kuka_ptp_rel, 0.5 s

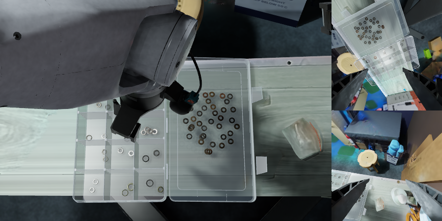R joints -35 -29 46 -121 144 49 -81, 457 -193 276, 54 9 -84, 15 -99 0, 82. L joints 137 78 -121 -109 -60 26 -45, 352 119 166, 0 15 -99, -92 38 6, 81. Camera 149 5 843, 28 10 -96, 3 -99 -10

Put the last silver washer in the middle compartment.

END
